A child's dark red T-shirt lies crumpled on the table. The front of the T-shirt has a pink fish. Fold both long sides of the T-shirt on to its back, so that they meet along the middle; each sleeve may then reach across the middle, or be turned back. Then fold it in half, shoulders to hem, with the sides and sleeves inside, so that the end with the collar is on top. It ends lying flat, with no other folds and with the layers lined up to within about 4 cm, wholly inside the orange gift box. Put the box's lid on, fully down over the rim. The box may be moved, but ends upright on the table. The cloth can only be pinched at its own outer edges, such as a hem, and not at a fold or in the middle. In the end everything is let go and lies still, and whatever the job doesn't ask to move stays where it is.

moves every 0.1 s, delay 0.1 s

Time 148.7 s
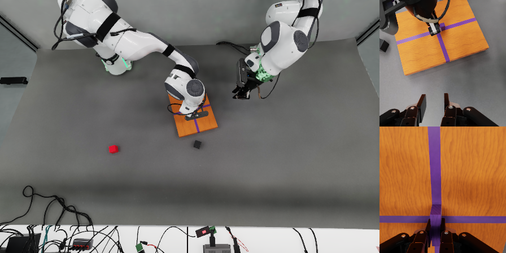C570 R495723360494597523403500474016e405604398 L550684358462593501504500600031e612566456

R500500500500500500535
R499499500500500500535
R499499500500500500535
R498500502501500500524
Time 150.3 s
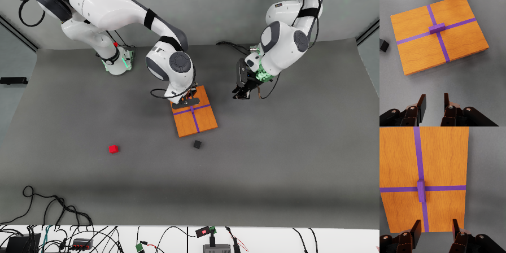C570 R484690359493598518403498476050e393585409 L550684358462593501504500600031e612566456

R488498518505498499500
R489496516505498499500
R489495513504499499500
R490495508
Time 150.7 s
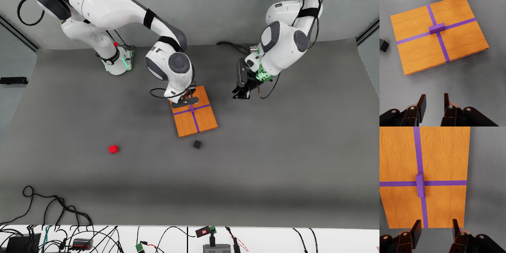C570 R482691362494597522403499475050e392584409 L550684358462593501504500600031e612566456

R493495505
R496497503
hold
R502501500
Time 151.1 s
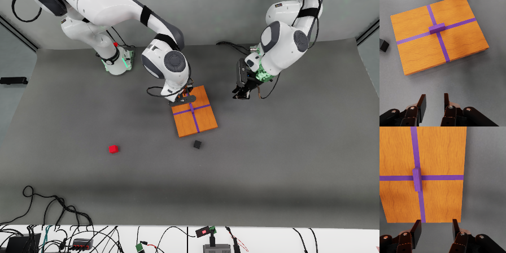C570 R480690364494597523403500474050e390582411 L550684358462593501504500600031e612566456

R502502499
R503502498
R503502498
R503502498
R503502498
R503502498
R503502498
R503502498
R503502498
R503501498
R503501498
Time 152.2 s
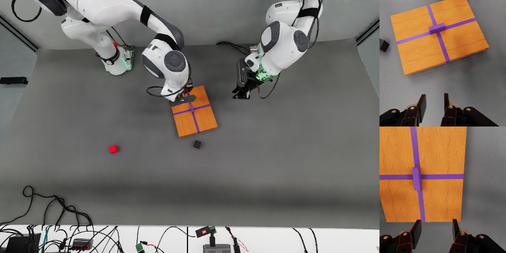C570 R480690364494597523403500474050e390582411 L550684358462593501504500600031e612566456

R502500498
hold
hold
hold
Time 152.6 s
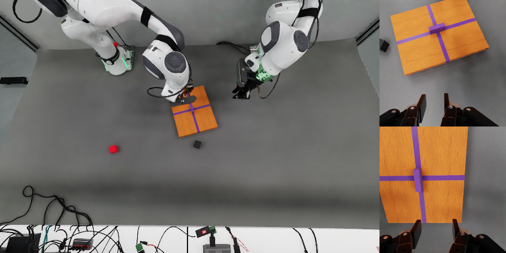C570 R480690363494597523403500474050e390583410 L550684358462593501504500600031e612566456

hold
hold
hold
hold
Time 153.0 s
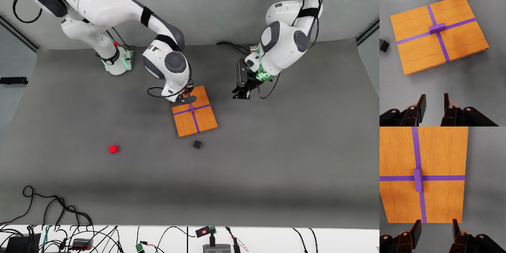C570 R480690363494597523403500474050e390583410 L550684358462593501504500600031e612566456

hold
hold
hold
hold
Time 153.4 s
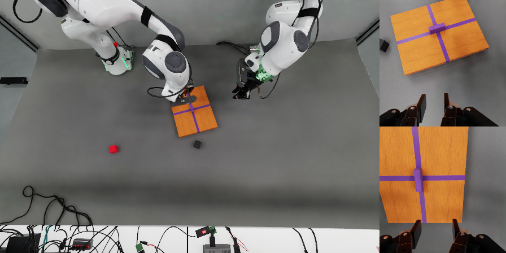C570 R480690363494597523403500474050e390583411 L550684358462593501504500600031e612566456

hold
hold
hold
hold
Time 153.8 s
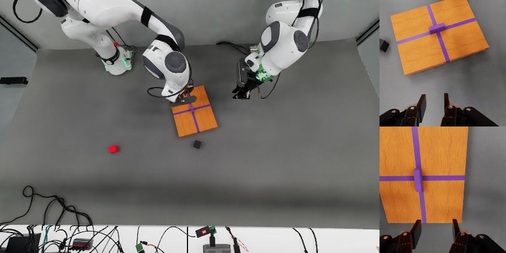C570 R480690363494597523403500474050e390583411 L550684358462593501504500600031e612566456

done
